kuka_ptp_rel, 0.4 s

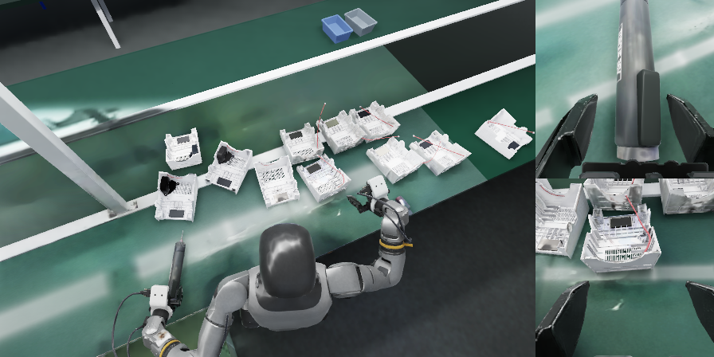R joints -12 -52 -33 -18 18 72 58, 298 -277 164, 72 31 -62, 36 -93 -5, 82. L joints 62 35 38 5 -41 -13 -49, 46 371 33, 79 -2 -61, -6 -100 -5, 60. Camera -120 49 1053, 48 -2 -87, -5 -100 -1

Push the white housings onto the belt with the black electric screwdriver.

R: GRIP(81.8)
L: PTP_REL {A1 -2.02, A2 0.93, A3 -1.19, A4 0.18, A5 0.81, A6 1.21, A7 1.33}
L: GRIP(14.6)
